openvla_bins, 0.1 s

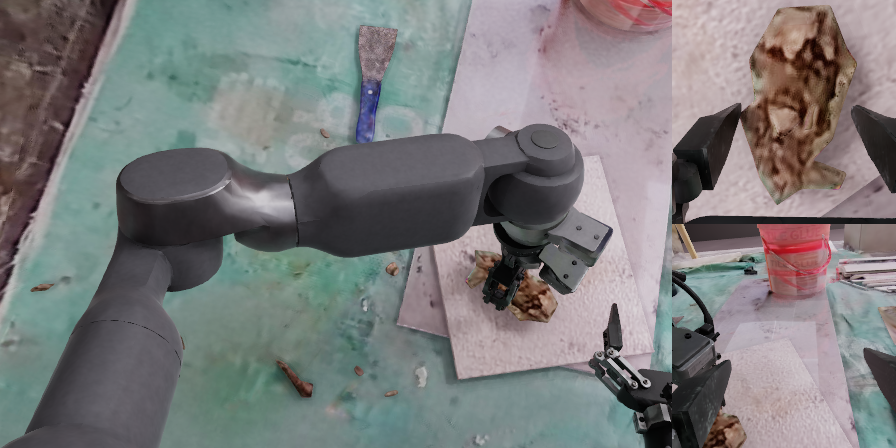R 359 100 859, 14 -79 60, 99 14 -6, 88. L 242 82 1024, 16 44 88, -59 76 -28, 73. Camera 1028, 0 -37 -93

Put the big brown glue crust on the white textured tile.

128 128 128 128 128 128 255 129 128 130 128 128 128 159
